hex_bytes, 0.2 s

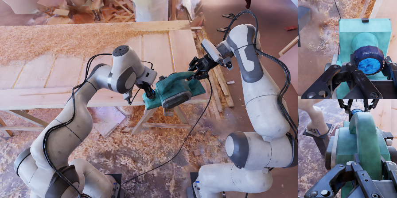R 188 678 573, -76 61 -22, -27 2 96, 34. L 1 751 516, 33 94 7, -26 2 97, 45. Camera 1685, -2 84 54, 100 2 0

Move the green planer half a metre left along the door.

8C287E9117E17F0832FEF94189C78D8167F8827F32
